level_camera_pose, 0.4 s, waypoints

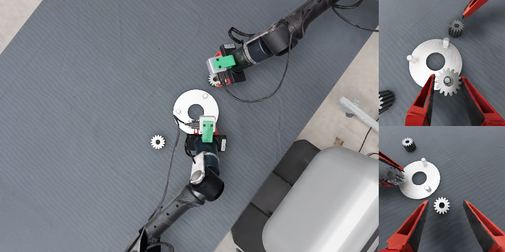R 80 965 202, -61 77 -20, -30 0 95, 64. L 50 992 46, 2 77 64, 100 -1 -3, 42. Camera 1037, 0 100 5, 100 0 0
R520741300439577480470500595064 L513748261502577564600499497042

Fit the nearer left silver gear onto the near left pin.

R520742300439576480469500595064 L513749261502577564600500498000
